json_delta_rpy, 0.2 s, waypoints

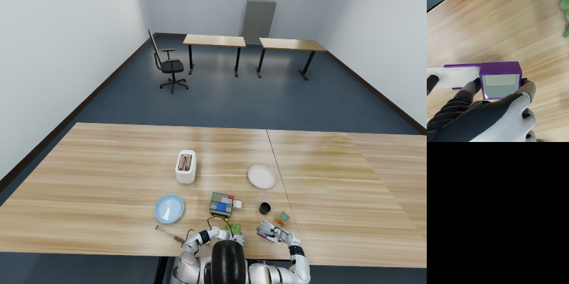R 230 -262 68, 16 -9 -98, 42 91 -1, 52, tips 11 67 137, 12 135 135, -5 80 89, -20 82 88, -33 86 82. L 153 -97 13, 0 6 -100, -15 -99 -6, 52, tips -8 67 135, -10 135 132, 7 81 87, 20 83 85, 34 87 79. Camera -50 65 1147, 68 1 -74, 6 -100 3

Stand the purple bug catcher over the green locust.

{"right": {"position": {"x": -0.1, "y": -0.1, "z": -0.2}, "rotation": {"roll": 0.0, "pitch": -0.1, "yaw": 0.1}, "grip": 0.38, "thumb": {"thumb_x": 0.2, "thumb_y": -0.5, "thumb_z": 0.1}, "index": {"index_x": -0.2, "index_y": -0.6, "index_z": 0.1}}, "left": {"position": {"x": -0.9, "y": -0.2, "z": -0.2}, "rotation": {"roll": 0.3, "pitch": 0.0, "yaw": -0.1}, "grip": 0.51, "thumb": {"thumb_x": 0.1, "thumb_y": 0.4, "thumb_z": -0.1}, "index": {"index_x": 0.4, "index_y": -1.2, "index_z": 0.1}}}
